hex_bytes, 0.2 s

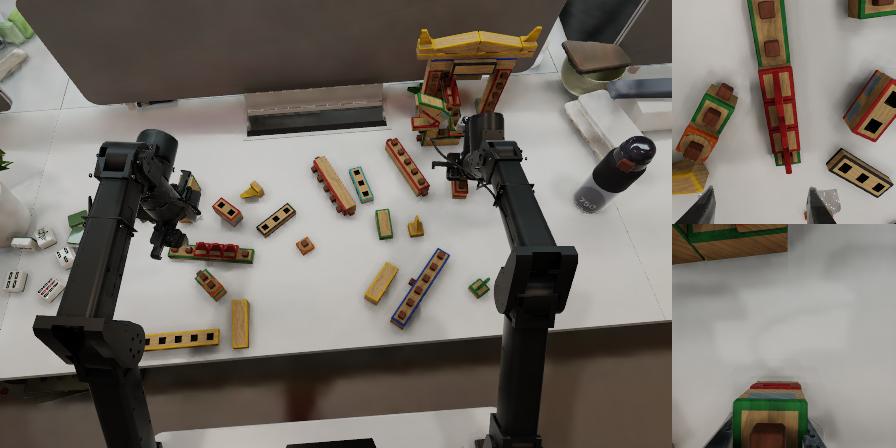R 282 841 571, 3 87 49, 100 1 -8, 31. L -298 746 372, 5 100 5, 21 -6 98, 43. Camera 903, -2 89 46, 100 2 0

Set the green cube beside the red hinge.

77580187E7FC79B800C6A8008008008008008007F9
